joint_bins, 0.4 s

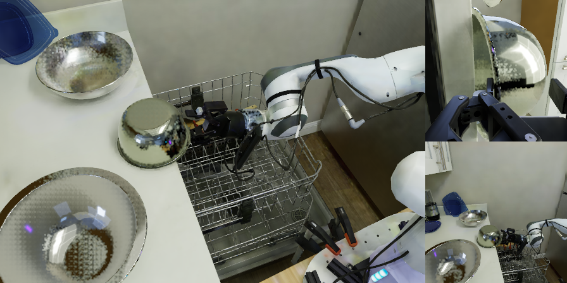R joints -57 84 63 -122 58 128 -68, 319 -505 43, 92 -10 37, -37 4 93, 67. Camera 521 89 759, -27 -56 -79, -90 43 0

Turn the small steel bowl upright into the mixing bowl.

128 114 146 119 147 136 129 100
